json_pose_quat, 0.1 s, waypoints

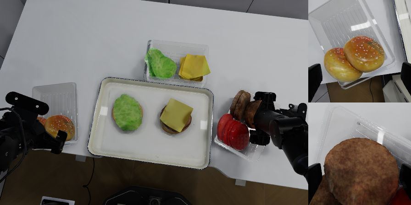R 374 -261 44, 41 -3 -91, -91 -6 -41, 98. L 224 316 153, 37 10 -93, -18 -97 -17, 99. Camera 142 17 755, 30 5 -95, 15 -99 0
{"right": {"position": [0.374, -0.261, 0.044], "rotation": [0.135, -0.710, 0.672, -0.165], "gripper": 0.098}, "left": {"position": [0.224, 0.316, 0.153], "rotation": [0.068, -0.976, 0.104, -0.180], "gripper": 0.099}}

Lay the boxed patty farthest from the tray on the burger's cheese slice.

{"right": {"position": [0.375, -0.260, 0.045], "rotation": [0.134, -0.711, 0.670, -0.166], "gripper": 0.087}, "left": {"gripper": 0.100}}
